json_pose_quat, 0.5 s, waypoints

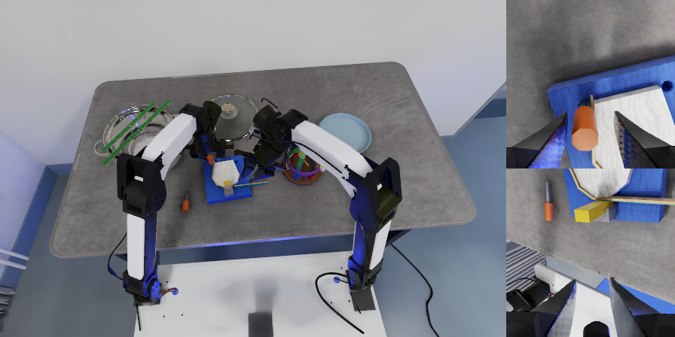R 273 3 164, -19 56 -81, -5 -83 -56, 25. L 406 120 67, 6 -4 -100, -11 -99 3, 38. Camera -118 -3 891, 50 -2 -87, -7 -100 -2
{"right": {"position": [0.273, 0.003, 0.164], "rotation": [0.293, -0.951, -0.006, 0.097], "gripper": 0.025}, "left": {"position": [0.406, 0.120, 0.067], "rotation": [0.018, 0.998, -0.053, 0.031], "gripper": 0.038}}

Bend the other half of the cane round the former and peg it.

{"right": {"position": [0.273, 0.002, 0.164], "gripper": 0.026}, "left": {"position": [0.382, 0.143, 0.111], "rotation": [0.003, 0.998, -0.045, 0.050], "gripper": 0.030}}
